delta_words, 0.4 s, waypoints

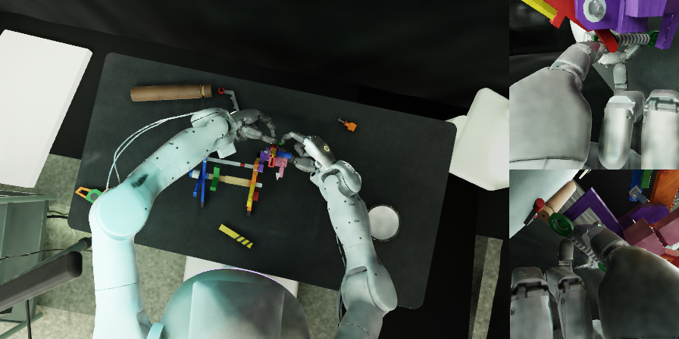R 77 1217 123, -93 34 13, -14 -1 -99, 8, tips -44 -88 193, -42 -102 194, -27 -79 96, -7 -82 91, 12 -87 82. L 53 1164 142, 74 45 -51, -1 76 65, 22, tips -49 79 194, -48 109 193, -26 78 96, -7 82 92, 11 86 82. Camera 1287, 0 100 4, 100 0 0

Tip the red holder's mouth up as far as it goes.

R left 5 away 1 tipaway 0 close 8t500500500i500500500m500500500r500500500 L tipaway 0 open 3t500500500i500499500m500500500r500500500
